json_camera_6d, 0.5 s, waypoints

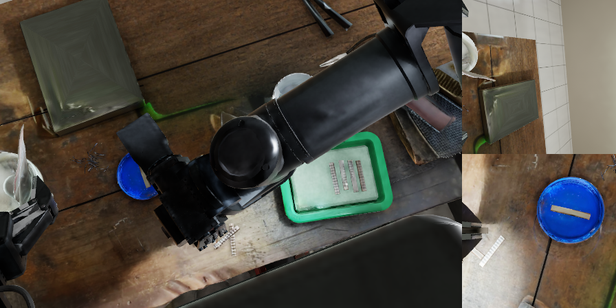R -52 99 810, -1 24 97, 82 -55 15, 6. L -276 39 639, -20 -62 76, 97 -21 8, 107. Camera 853, 0 -24 -97
{"right": {"position": [-0.052, 0.099, 0.810], "rotation": [-0.569, -0.800, 0.191, 0.822, -0.550, 0.145], "gripper": 0.006}, "left": {"position": [-0.276, 0.039, 0.639], "rotation": [-0.108, -0.754, -0.648, 0.974, -0.212, 0.083], "gripper": 0.107}}

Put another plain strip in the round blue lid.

{"right": {"position": [-0.100, 0.059, 0.815], "rotation": [-0.478, -0.853, 0.209, 0.878, -0.455, 0.150], "gripper": 0.000}, "left": {"position": [-0.276, 0.039, 0.639], "rotation": [-0.108, -0.754, -0.648, 0.974, -0.212, 0.083], "gripper": 0.107}}
